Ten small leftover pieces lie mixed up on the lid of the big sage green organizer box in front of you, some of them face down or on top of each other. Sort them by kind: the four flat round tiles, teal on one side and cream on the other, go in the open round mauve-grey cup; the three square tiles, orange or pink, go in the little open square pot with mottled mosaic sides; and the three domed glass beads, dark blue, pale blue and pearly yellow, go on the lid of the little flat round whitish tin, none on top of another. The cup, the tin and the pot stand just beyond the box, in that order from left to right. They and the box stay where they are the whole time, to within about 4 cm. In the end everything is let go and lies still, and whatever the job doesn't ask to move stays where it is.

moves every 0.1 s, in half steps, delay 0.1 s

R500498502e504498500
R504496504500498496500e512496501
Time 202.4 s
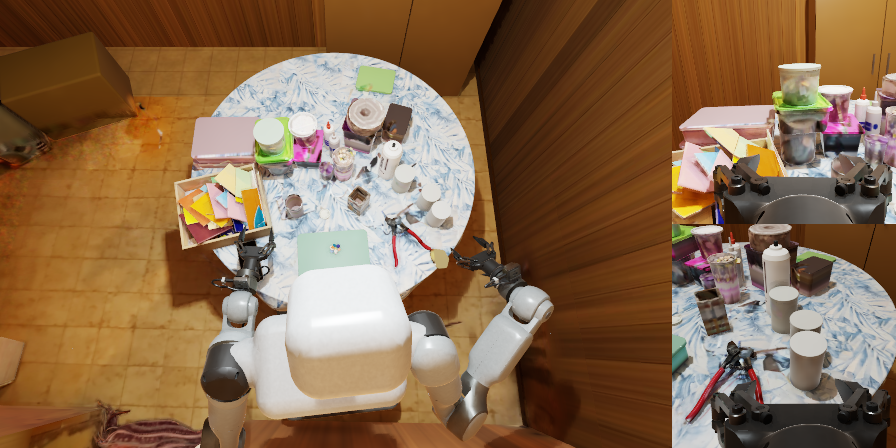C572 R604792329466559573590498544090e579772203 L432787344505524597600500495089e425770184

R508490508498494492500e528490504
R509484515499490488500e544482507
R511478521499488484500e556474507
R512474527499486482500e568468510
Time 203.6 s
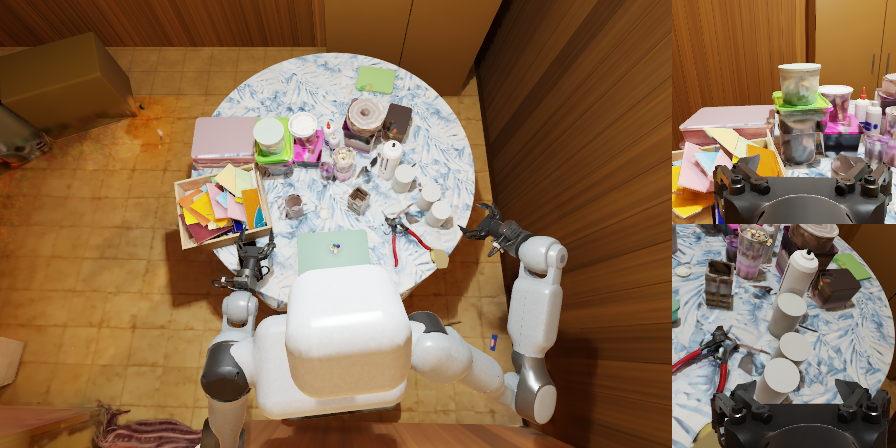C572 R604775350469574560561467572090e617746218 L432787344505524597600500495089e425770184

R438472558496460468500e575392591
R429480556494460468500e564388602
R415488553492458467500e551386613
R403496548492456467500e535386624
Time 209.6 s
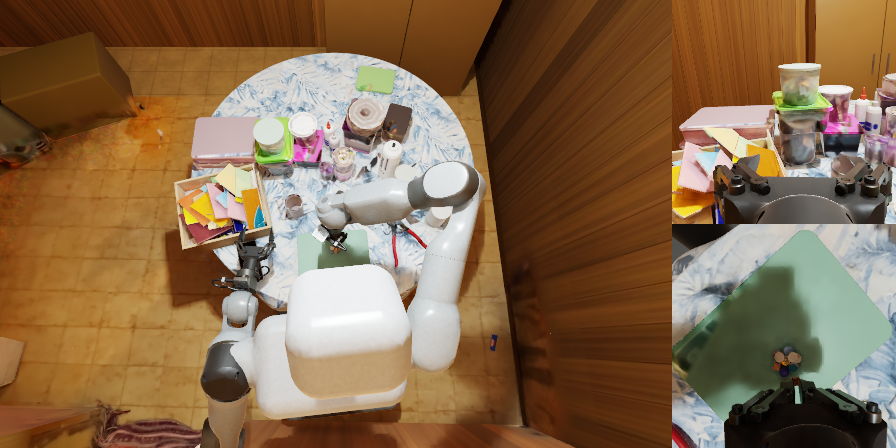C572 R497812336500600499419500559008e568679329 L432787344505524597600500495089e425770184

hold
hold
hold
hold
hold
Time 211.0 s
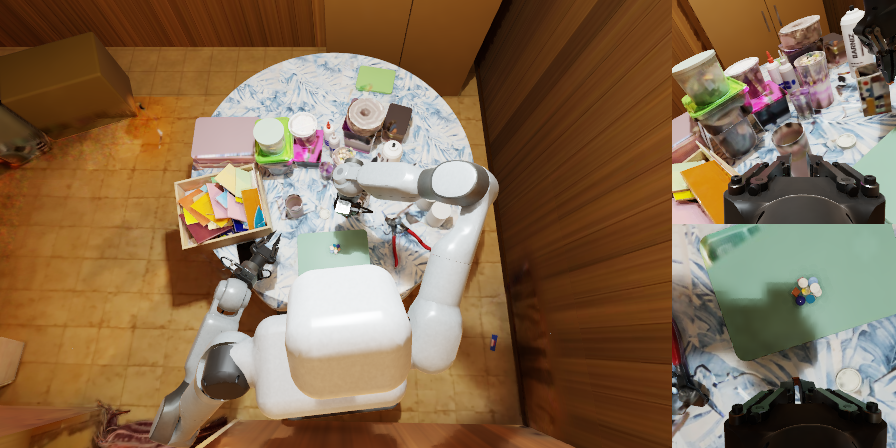C572 R509808361500600498402500517008e572674327 L450795340537548580576533445018e392763200

R554492599502462500500 L571522486485556543500
R545506585502464500500 L569524488485556545500
R531544548500482498500 L571524490485558545500
R500500500500500500500 L500500500500500500500
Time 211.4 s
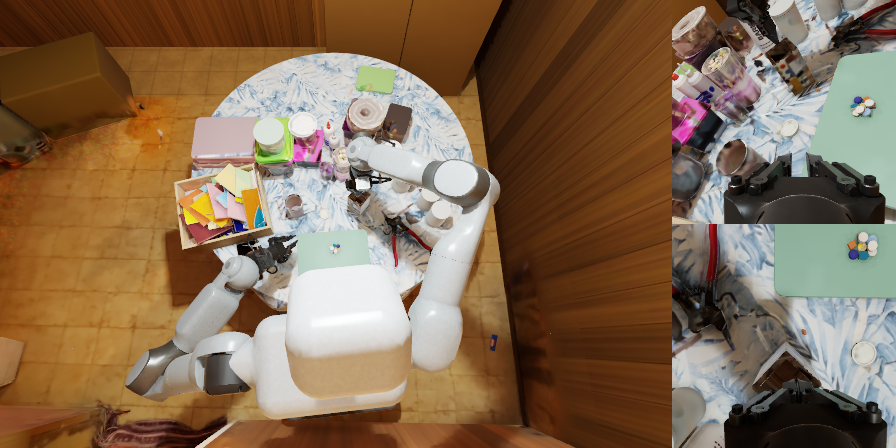C572 R519807379500600500401500489003e574677327 L465801336546571554534543416018e376759226

R500500500500500500500 L500500500500500500500
R503494522 L503522480491512514500
R509506515 L510494507502508506500
R502506498
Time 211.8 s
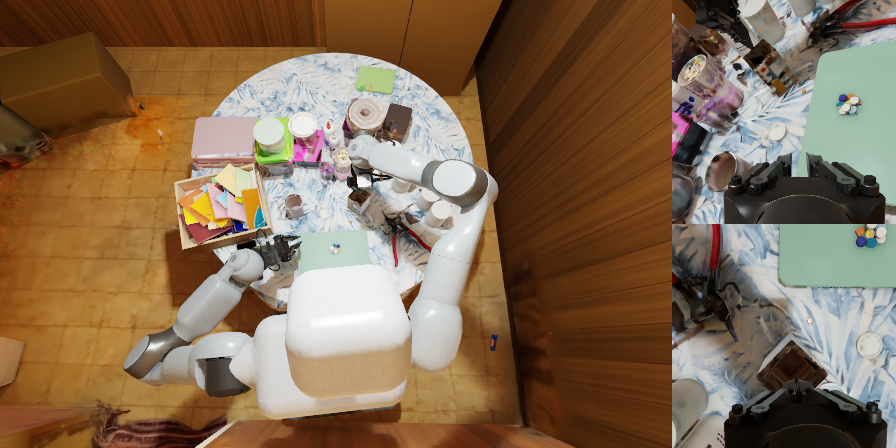C572 R519807381500600501401500489003e574678328 L467801336546573551527543414018e374758234

R502504498 Le508510494
R502504498 Le508510494
hold
hold
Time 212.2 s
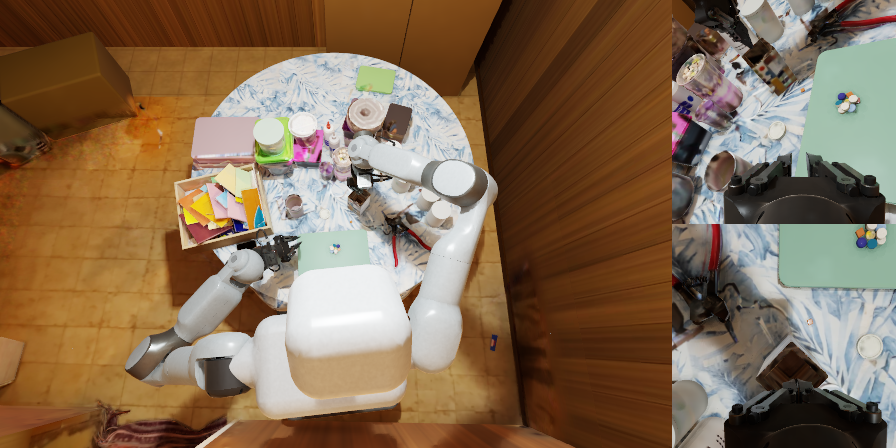C572 R519808381500600500401500489003e574679328 L467802336546573551527543414018e375758234

hold
hold
R496500494502512500512
R493500488502522498512
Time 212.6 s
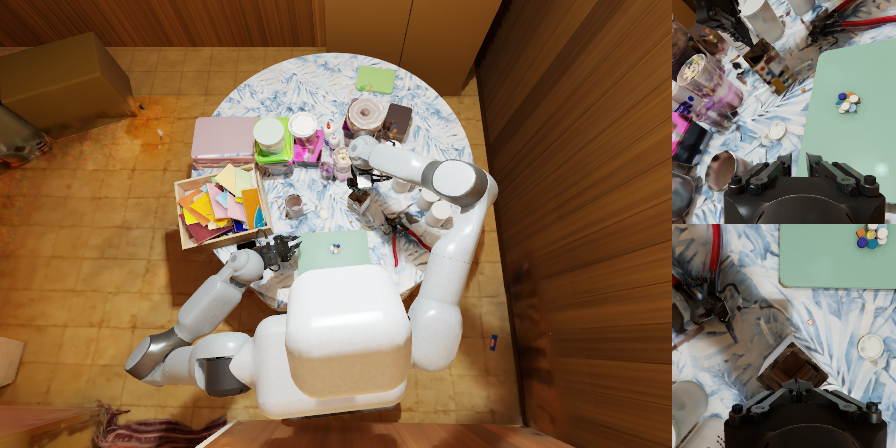C572 R519808381500600501400500491004e574678328 L467802336545573551527543414018e375758234

R490496473502538498509
R484492469504552496500
R480492461504556496500
R476494461506556496500
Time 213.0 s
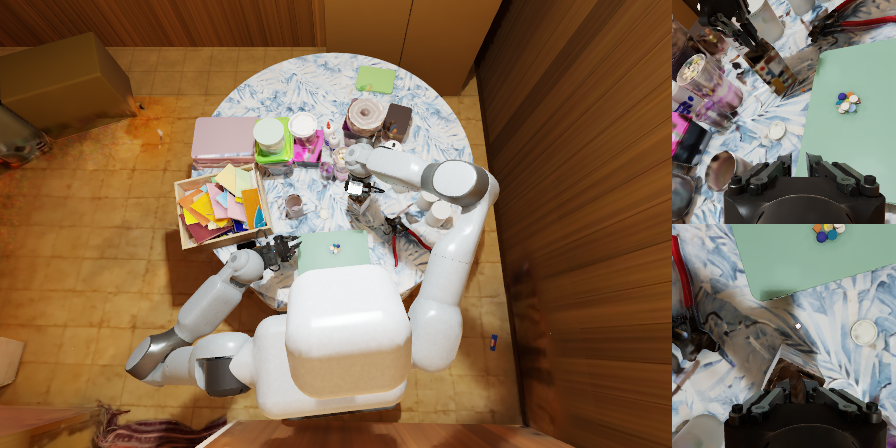C572 R517808375503600504404502529015e573677327 L467802336545573551527543414018e375759234

R474494458506558496500
R475494456504558498500
R476496459504556498500
R478502463504556498500
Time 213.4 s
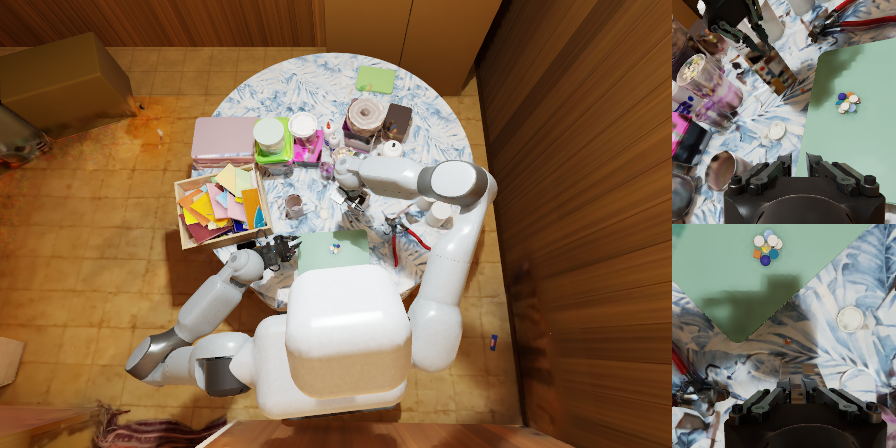C572 R514808368507600506424501564015e572676327 L467802336545573551527543414018e375759234

R478522467504546498500
R482538469502538498500
R493564480500518500500
R498582492e471538516
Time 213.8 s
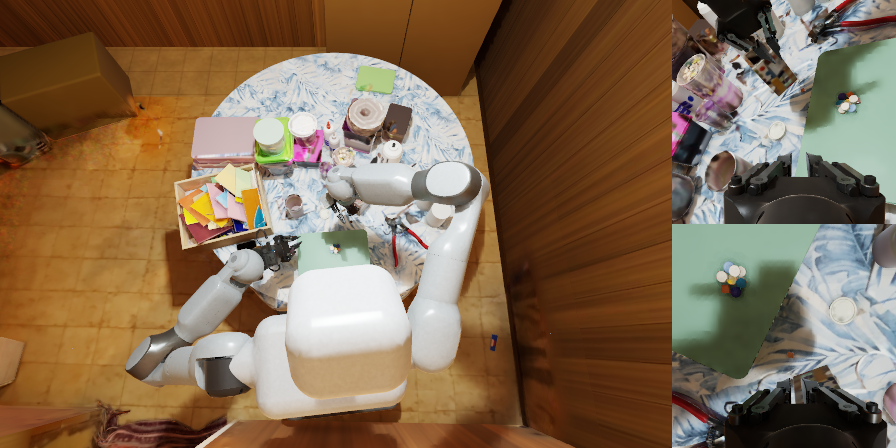C572 R511812363510599507448499585015e570681329 L467802336545573551527543414018e375759234

R510592497e465538518
R512590501
R510572499
R506554496
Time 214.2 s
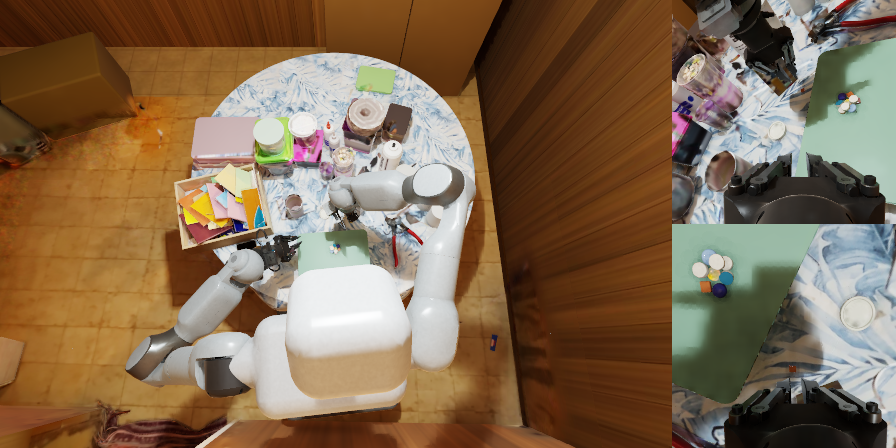C572 R513829364510599506448499586015e565689332 L467802336545573551527543414018e375759234

R500528498
R498510498e488502503
Re490494501
R500498504
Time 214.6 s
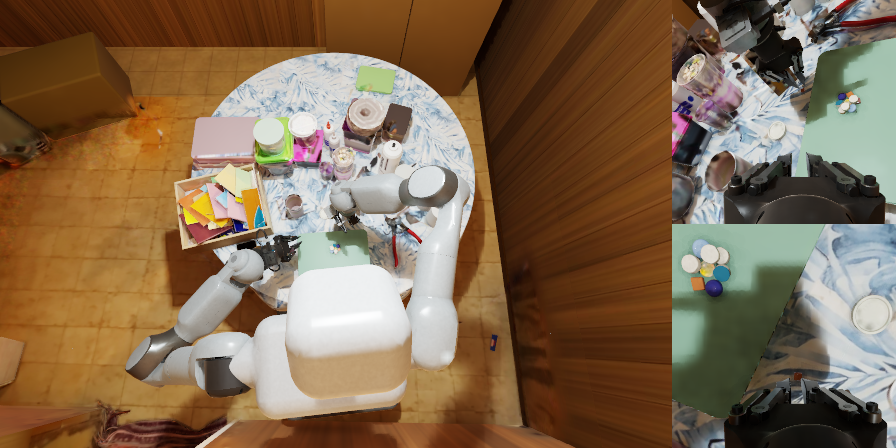C572 R513835363510599506448500586015e564693333 L467802336546573551527543414018e375759234

R498496504
R498496504
R498496502
hold
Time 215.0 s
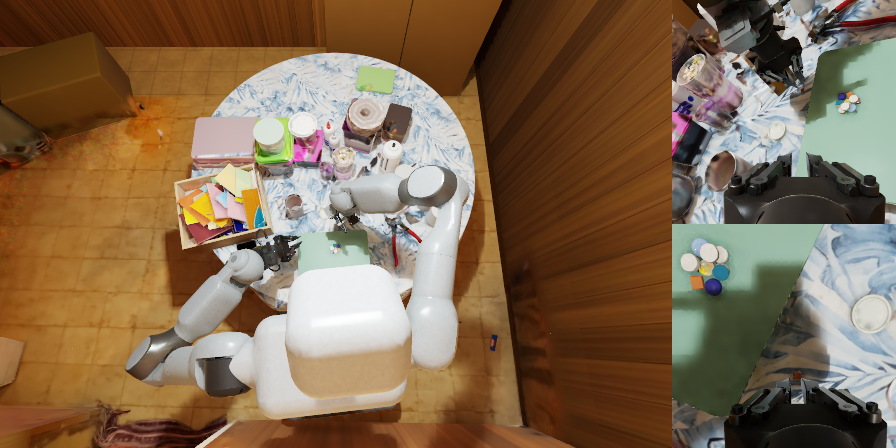C572 R513835363510599506448500586015e563692333 L467802336546573551527543414018e375759234

hold
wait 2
R500510502
R498518502
R500522500
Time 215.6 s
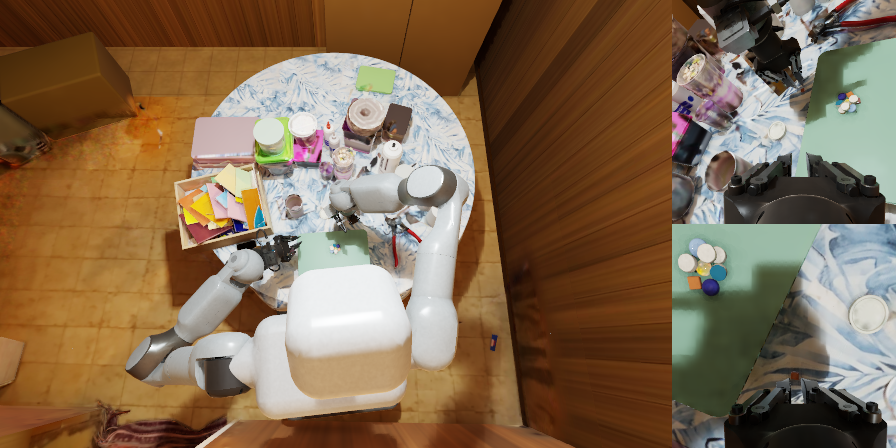C572 R513835364510599506448500585015e563692333 L467802336545573551527543414018e375759234

R502522498
R504516500
R502512498e486502501
R502508498498500500492e486498501
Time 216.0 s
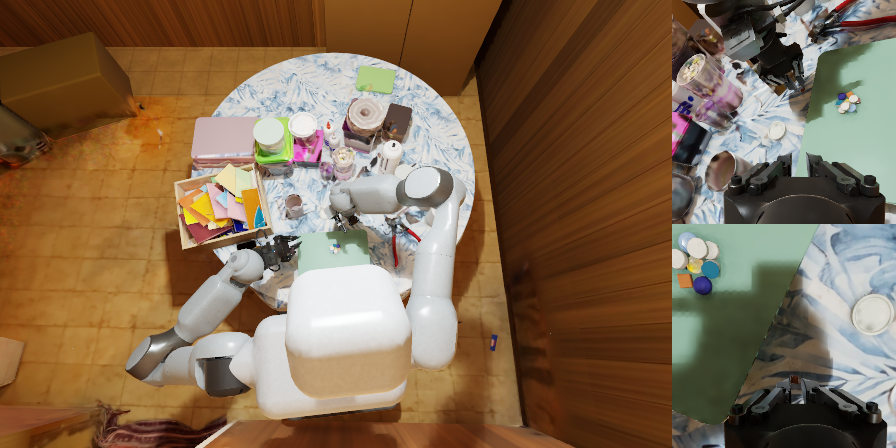C572 R513838364510599506448500586015e562695334 L467802336545573551527543414018e375759234

R502504500500500498492
R502500506
hold
R500492500
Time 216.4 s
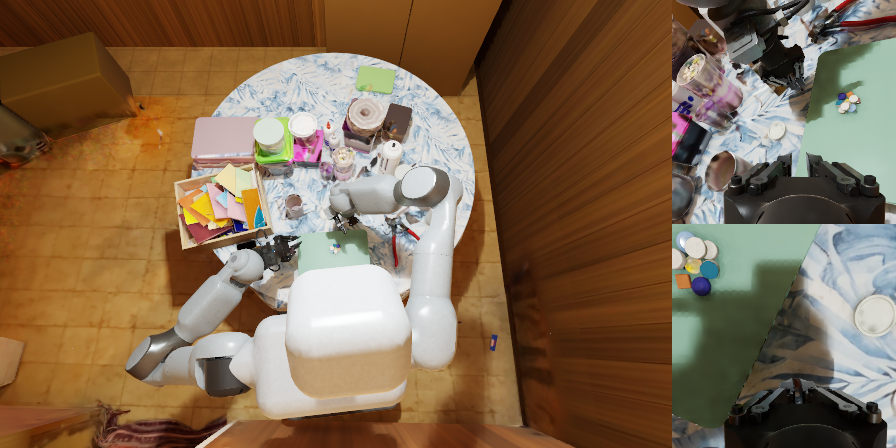C572 R513839364510599506448500586008e560694334 L467802336545573551527543414018e375759234

R500484498
R496454498
R494430498
R490404503
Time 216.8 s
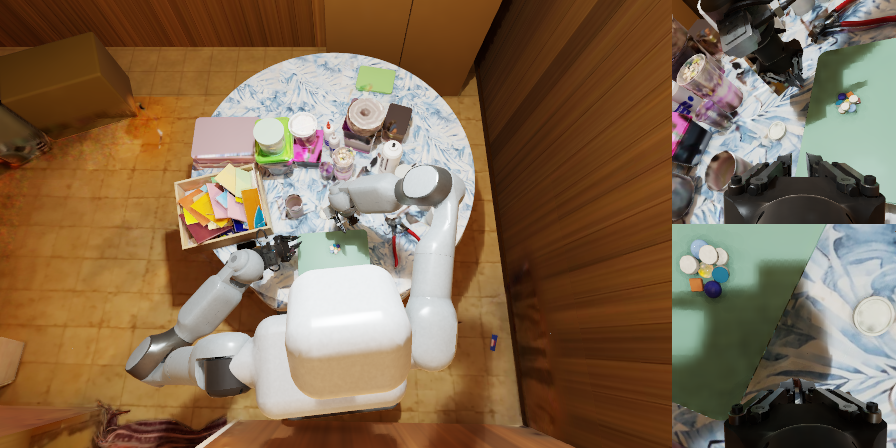C572 R513834363511599505448501586008e561690333 L467802336545573551527543414018e375759234

R492394504500500502500
R499392512495500512500
R509396519493500518500e554428465
R519422523495504514500e546446469
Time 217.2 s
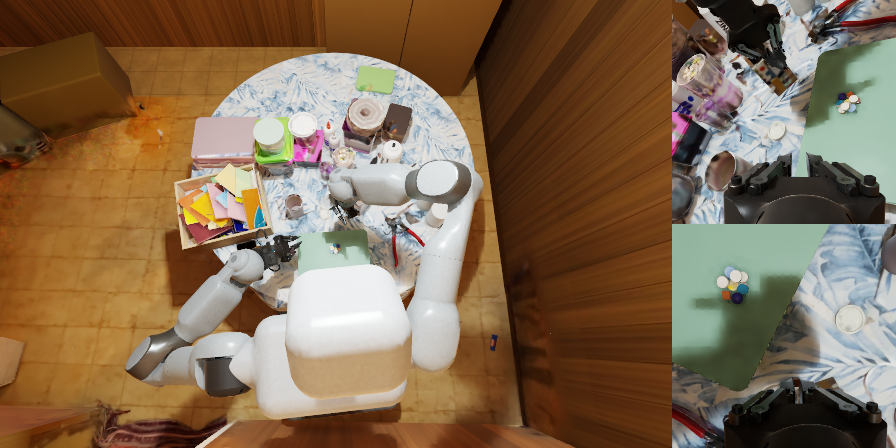C572 R511814362505600502447501585008e567677329 L467802336545573551527543414018e375759234

R517446519497504510500
R510476507
R506492504
hold
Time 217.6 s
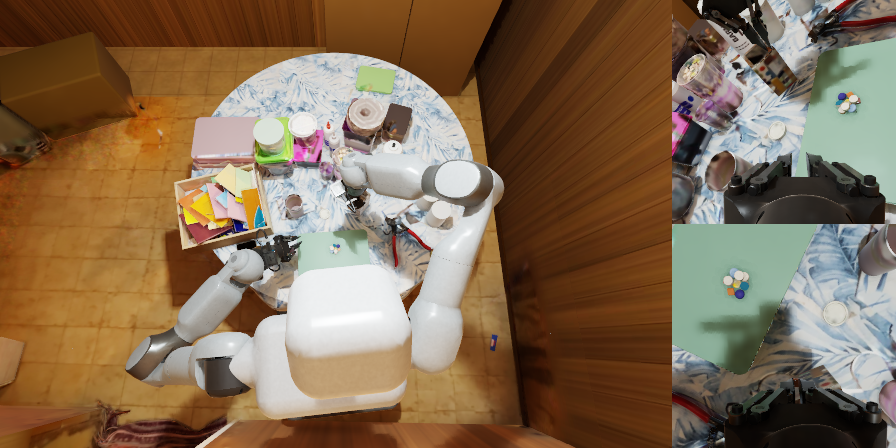C572 R513805365499600500448500586008e573671325 L467802336545573551527543414018e375759235

hold
R504500504500488498500 L514506497496510508500
R505500510500478500500 L526510494493522518500
R511498523500462500500 L548516495490540529500
R514498531500450498500 L563524490486552541500e541508659
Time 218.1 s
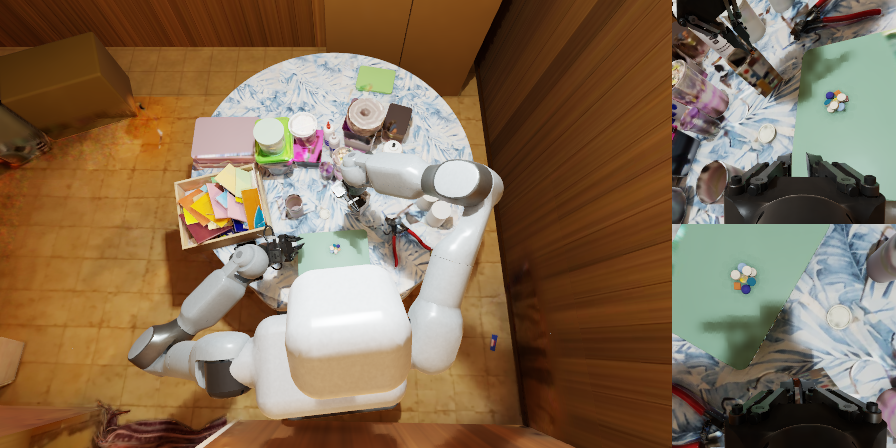C572 R514805366499600499434500575008e572670325 L472804334543582539507540409018e378759249

R516498535502444498500 L571524492485558545500e564500678
R514500535502442500500 L575524490485560545500
R516500535500442500500 L566526494485560547500
R516500535502442498500 L566528494485560547500
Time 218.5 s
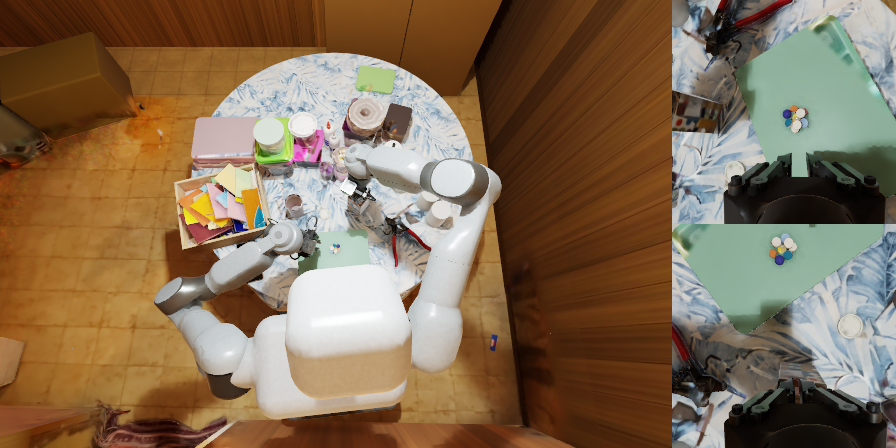C572 R517804372499600499411500545008e571670325 L485809331528595516462526411018e390756279

R514506531502444498500 L554528497485554545500e595370680
R511510525500444500500 L534528504489550545500e607362651
R511518525500448500500 L515534511496528528500
R511526523500456500500 L507542510501506510500
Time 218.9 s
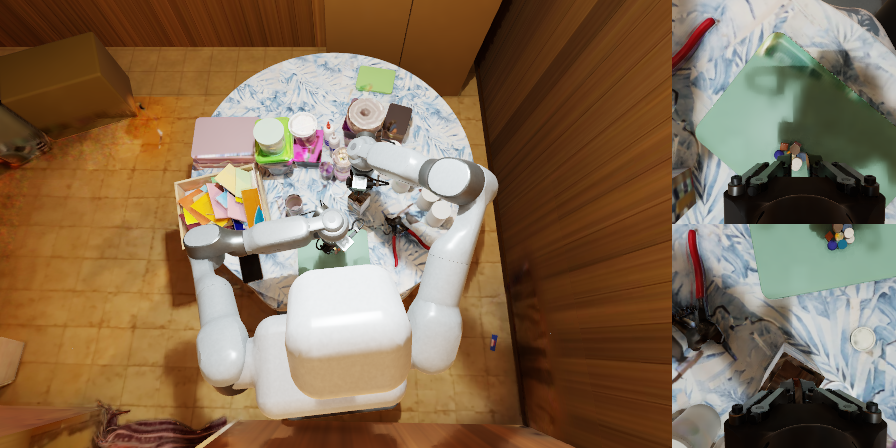C572 R519805378500600500400500504008e570672327 L498814329503600500428502431018e409738310

R507552512498476500500 L498530500
R502574506 L500510496e505464518
R500582498 Le503448522
R498576496 L494500508
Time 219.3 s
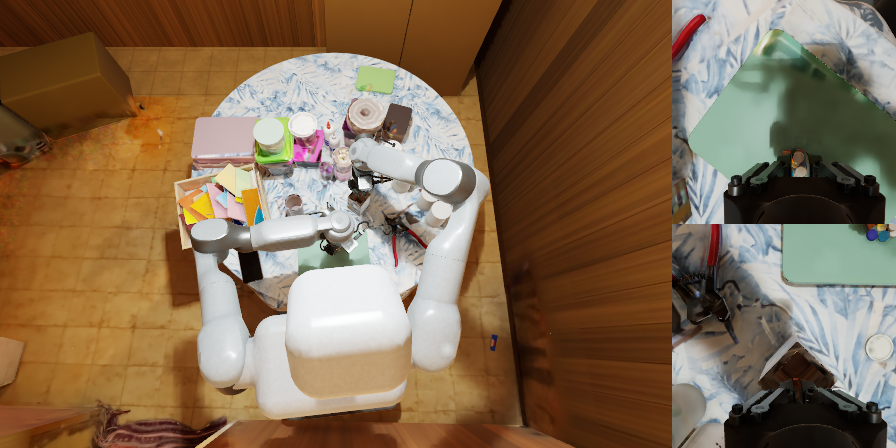C572 R521817381500600499401500489008e568681330 L498818329500600500427500432018e413734313

R500558496 L496502502
R500544496 Le503472510
R498524498500500500506 Le505460516
R498512498500500500506 L496498506
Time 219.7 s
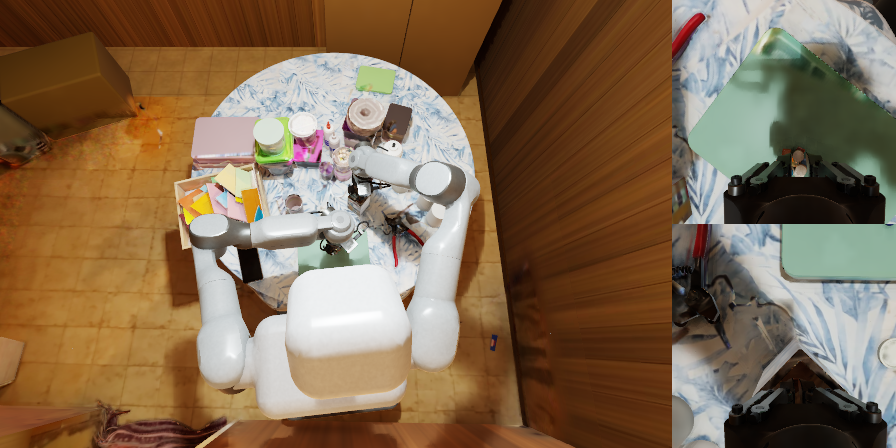C572 R521825381500600499401500489009e567686331 L498819329500600500427500432018e413730315

R498506500500500500505
R500504500
hold
hold
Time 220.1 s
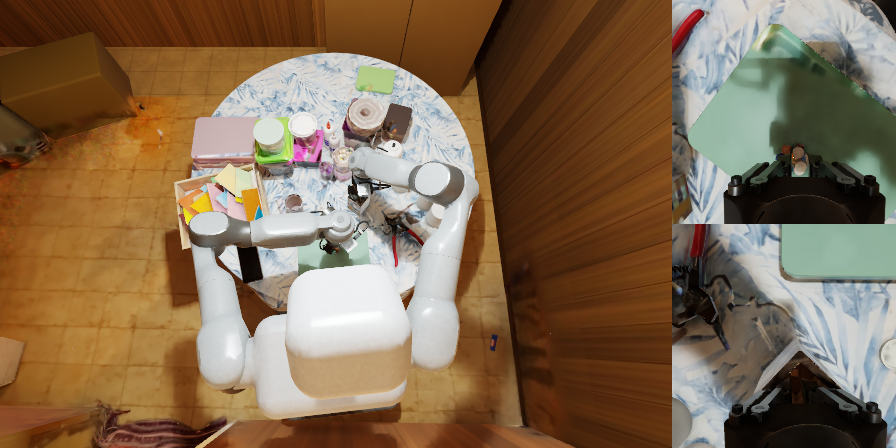C572 R521826381500600499401500489014e566687332 L498819329500600500427500432018e413728316

hold
hold
hold
hold
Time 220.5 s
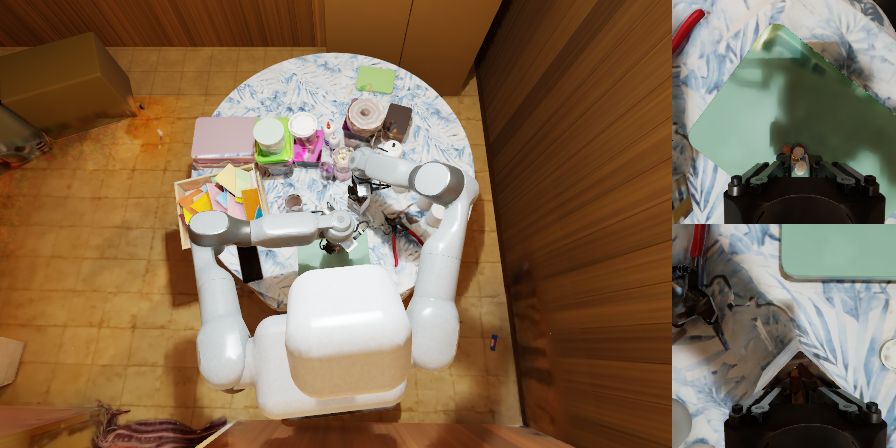C572 R521826381500600499401500489014e566687332 L498818329500600500427500432018e413727316

R500486500 L500508500
R500472500 L500516498
R500446500 L498520498
R500430504 L498520498e506490504
R500422506 L500514500e506484506
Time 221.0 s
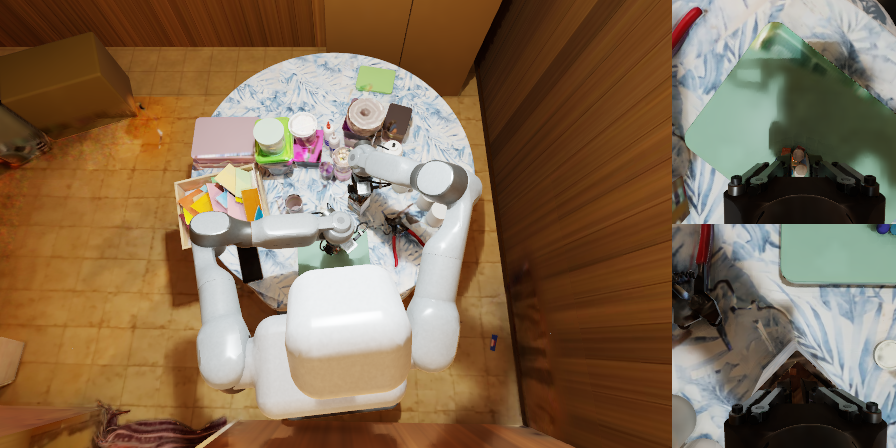C572 R521820380501600498401500489014e567683331 L498821329500600500427500432018e413728316

R500420506 L498508504
R498436504 L498504502500500500490
R498452506 L498504500500500500490
R498476502 L500502500498500500494
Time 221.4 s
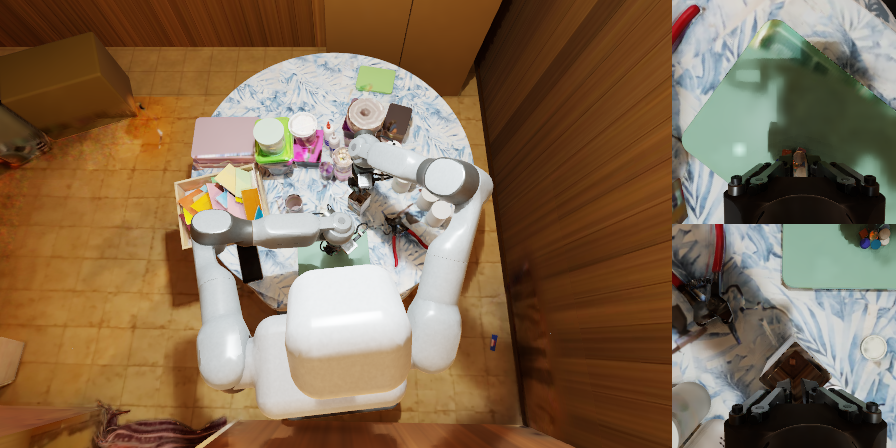C572 R521807381501600499401501489014e569675328 L498823329500600500427500432013e414726317

R500488502 Le502492502
R500496500 L498494500e500484504
R500496500 L498484500
R500496500 L496460506500500500505
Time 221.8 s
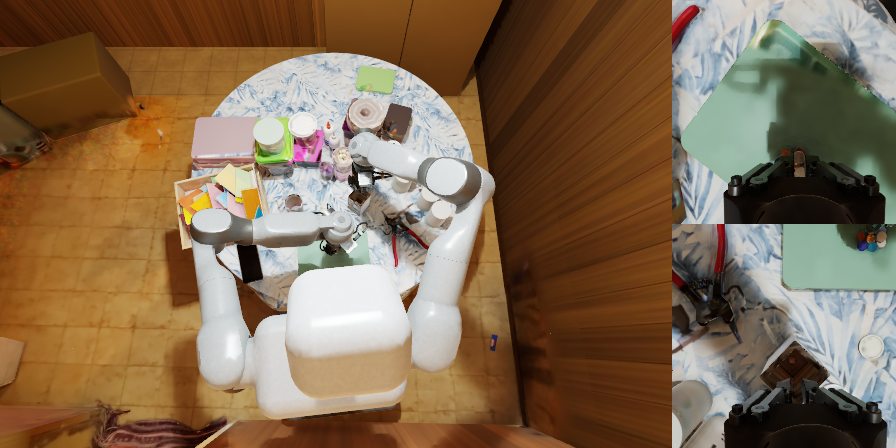C572 R521806381501600499401500489014e570674327 L498822329500600500427500432012e414724317

R500496500 L491440510
R498496500 L489446521
L487464523e488454503
L489484513e494466504
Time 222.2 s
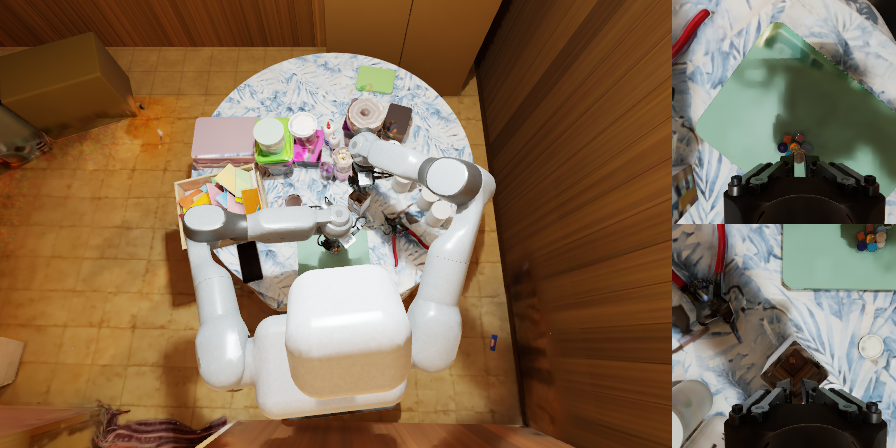C572 R521805381500600499401500489014e570674327 L496813331500600499427500432012e412719318

L491494510
hold
hold
hold
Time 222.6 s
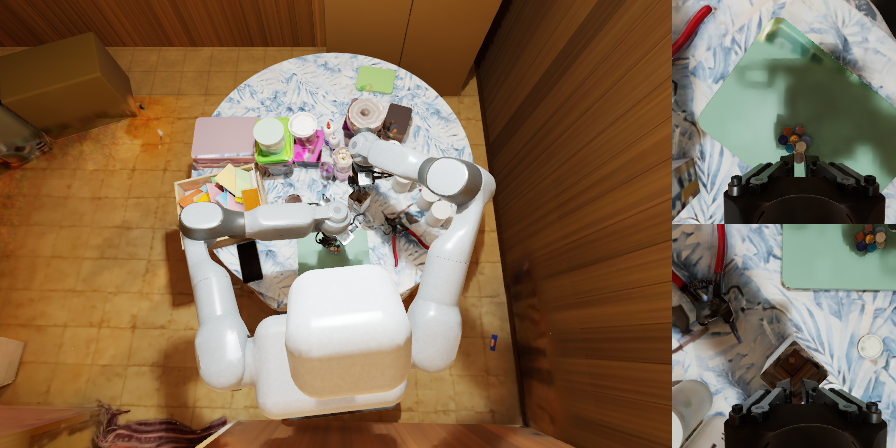C572 R521805381500600499401500489014e570673327 L495812333500600500427500432012e411715318

hold
L487498515500506500500
L476496529500512500500
L453492557502520500500
L435488574502530500500e465454490
L425486588502530500500e467450488
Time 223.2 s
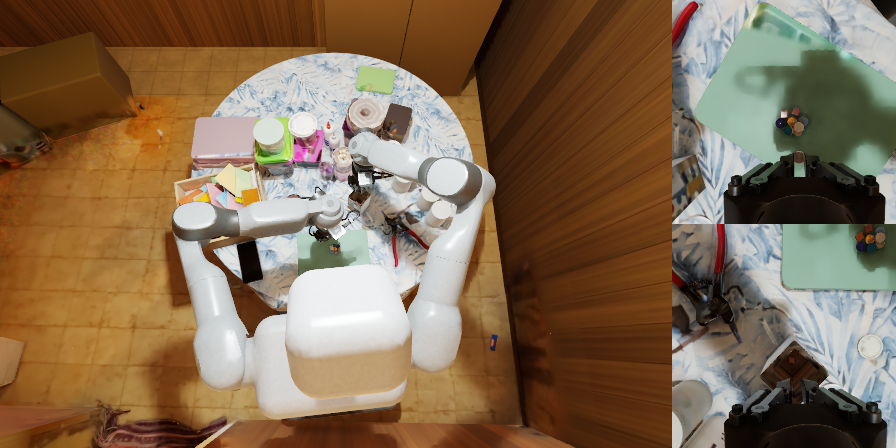C572 R521805381500600499401500489014e570673327 L489811340500600499418500443012e408712317

L425486588502530500500
L423488588502532502500
L425486588502532502500
R493504482500496500500 L427486590500530500500
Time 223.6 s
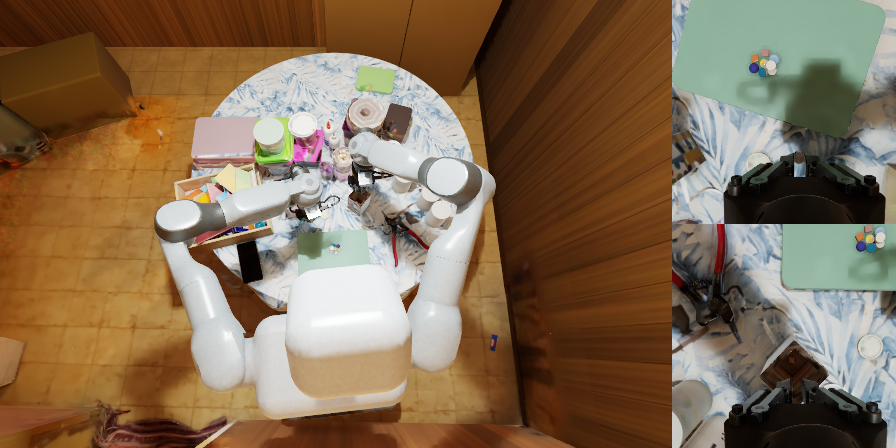C572 R520805381500600499401500489014e570673327 L474808356500600500406500466012e401705314

R486508461500490500500 L423486590500530500500
R470516426500480500500 L433504576502526500500
R462520406500474500500 L446520561502520500500
R455524387498472502500 L470552530500510500500
